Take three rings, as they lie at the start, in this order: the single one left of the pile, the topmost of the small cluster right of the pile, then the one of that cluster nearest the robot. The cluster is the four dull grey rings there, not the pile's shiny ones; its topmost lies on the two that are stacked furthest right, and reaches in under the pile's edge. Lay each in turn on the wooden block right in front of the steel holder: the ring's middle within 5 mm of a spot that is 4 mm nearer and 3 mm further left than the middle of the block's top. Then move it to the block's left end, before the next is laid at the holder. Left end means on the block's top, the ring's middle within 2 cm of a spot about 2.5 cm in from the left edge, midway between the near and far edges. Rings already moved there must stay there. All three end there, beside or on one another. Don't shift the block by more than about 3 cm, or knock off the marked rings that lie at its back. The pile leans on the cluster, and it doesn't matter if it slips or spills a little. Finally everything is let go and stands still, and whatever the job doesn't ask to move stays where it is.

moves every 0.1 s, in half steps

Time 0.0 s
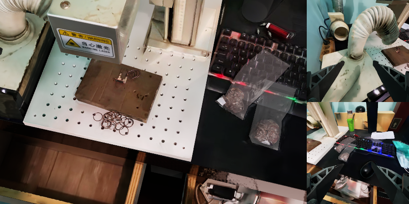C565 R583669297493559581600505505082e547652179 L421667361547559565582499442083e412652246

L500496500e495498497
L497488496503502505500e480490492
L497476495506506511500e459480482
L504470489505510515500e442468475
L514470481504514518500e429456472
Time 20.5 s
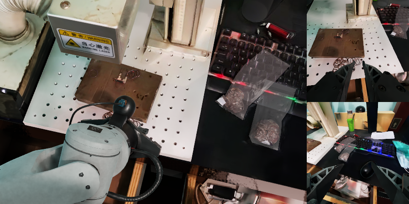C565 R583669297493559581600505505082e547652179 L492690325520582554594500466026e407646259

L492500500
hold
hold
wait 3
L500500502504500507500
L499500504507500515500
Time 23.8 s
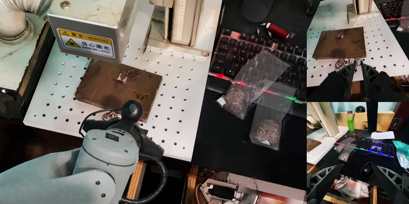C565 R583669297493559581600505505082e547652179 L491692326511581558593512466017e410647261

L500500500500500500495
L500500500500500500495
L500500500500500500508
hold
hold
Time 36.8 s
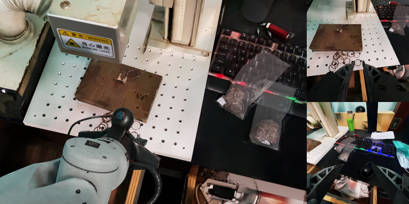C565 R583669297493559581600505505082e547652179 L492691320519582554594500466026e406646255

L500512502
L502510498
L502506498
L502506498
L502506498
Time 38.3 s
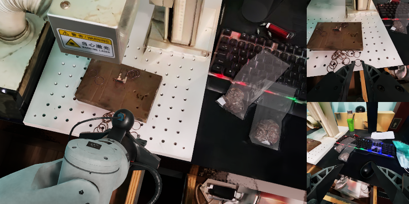C565 R583669297493559581600505505082e547652179 L492693320519582554594500466023e406646255

L500500500500500500495
L500500500500500500495
L500500500500500500495
L500500500500500500495
L500500500500500500495
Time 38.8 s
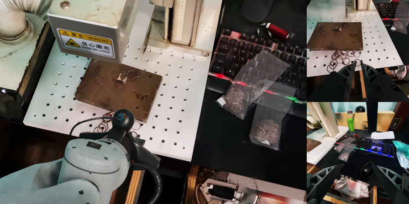C565 R583669297493559581600505505082e547652179 L492693320519582554594500466017e406646255

L500500500500500500495
L500500500500500500495
L500500500500500500508
hold
hold
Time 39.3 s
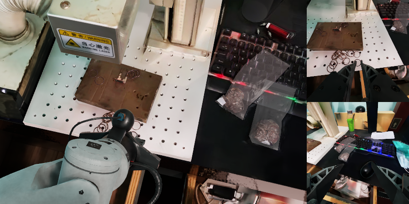C565 R583669297493559581600505505082e547652179 L492693320519582554594500466017e406646255

hold
L500488500502500500500
L500474500504498499500
L497458513507496496500
L491452526509496496500
L477470558511496496500
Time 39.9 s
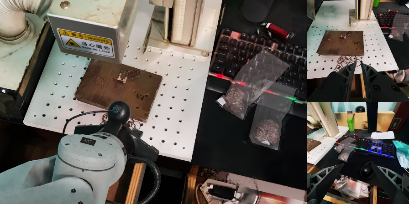C565 R583669297493559581600505505082e547652179 L491685324520579559595500468017e405646256

L468492580511494496500
L459504586514492499500
L465504577514494499500
L474508561512494498500e496496503
L478508554510494498500e502502500
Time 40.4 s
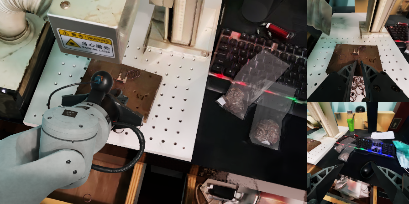C565 R583669297493559581600505505082e547652179 L484686342519571568596500473017e402642259

L490514533506496499500
L498516521504496499500
L502514508
L502510502
L500506500
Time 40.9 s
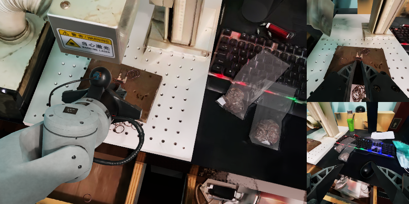C565 R583669297493559581600505505082e547652179 L483688346518569570597500475017e403643259

L500504500
L500504498
L500506498
L500504498
L500504498
L500504498
L500504498
L500504498500500500514
L500502498500500500514
L500500500500500500509
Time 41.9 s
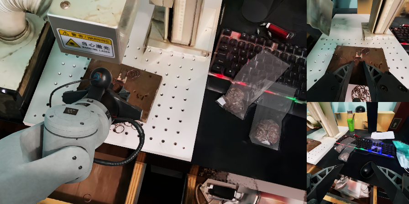C565 R583669297493559581600505505082e547652179 L483688346518569570597500475029e403643258

hold
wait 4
L498500500500500500495
L498500500500500500495
L500500500500500500495
L502500500500500500495
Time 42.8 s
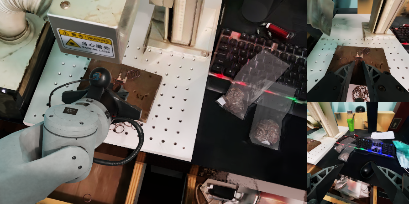C565 R583669297493559581600505505082e547652179 L483688346518569570597500475025e403643258

L502500500500500500495
L502500500500502500495
L504500497500502500495
L502500498500500500495
L502500498500500500495
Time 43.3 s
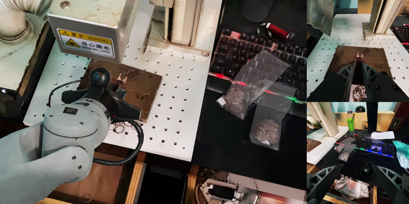C565 R583669297493559581600505505082e547652179 L482688346518569570597500475018e403643259

L504500497500500498495
L504500497500502498495
L504500497500502500495
L500500500500500500508
hold
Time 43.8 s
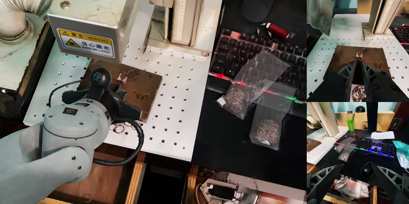C565 R583669297493559581600505505082e547652179 L483688346519569570597500475017e403643258

hold
hold
L492492500
L483482497502504500500
L460482504504506499500
L444488514506508499500
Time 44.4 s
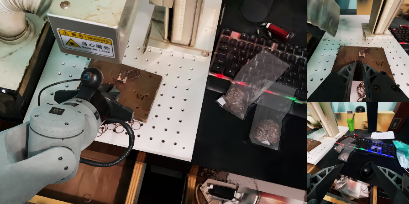C565 R583669297493559581600505505082e547652179 L479687345522568569596498471017e398639257

L438496517506508501500
L444496516509508502500
L461500516506506501500
L473506516
L486502513
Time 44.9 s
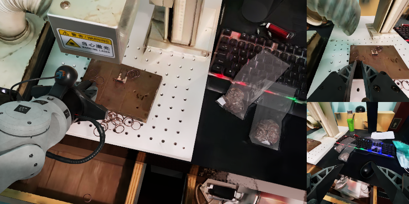C565 R583669297493559581600505505082e547652179 L470688348526566570594499466017e389631256

L493498508
L497496505504500501514
L497496505502500502508
L499498504
L499496506
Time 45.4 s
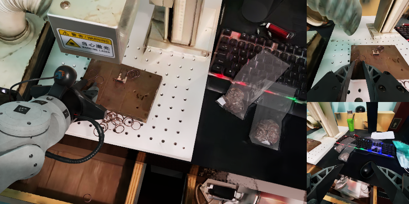C565 R583669297493559581600505505082e547652179 L469688348526566571594500466026e389630255

L499496504
L500496502
L500496502
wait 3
L496486493
L495476485
L486472462
L480474443
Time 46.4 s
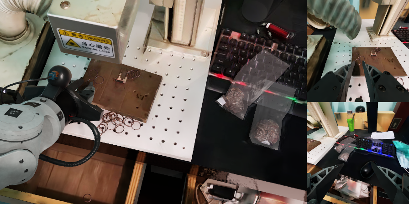C565 R583669297493559581600505505082e547652179 L468682344526565572594500466026e386626254

L477480439
L478488443
L483494457
L487498466
L492500481
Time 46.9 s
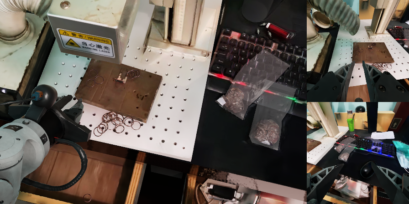C565 R583669297493559581600505505082e547652179 L464679334526565571594500466026e379616251

L496502493
L498504498
hold
hold
hold
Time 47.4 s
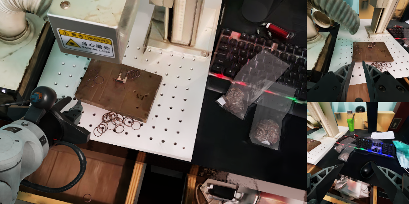C565 R583669297493559581600505505082e547652179 L464679333526565571594500466026e379615251

hold
hold
hold
hold
hold
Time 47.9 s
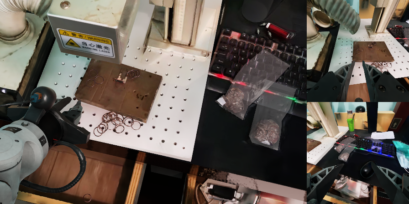C565 R583669297493559581600505505082e547652179 L464679333526566571594500466026e379615251

hold
hold
hold
hold
hold
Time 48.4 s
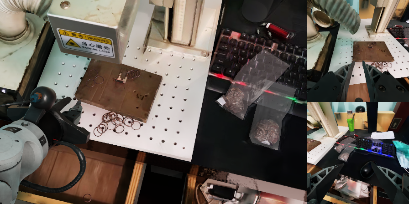C565 R583669297493559581600505505082e547652179 L464679333526566571594500466026e379615251

done
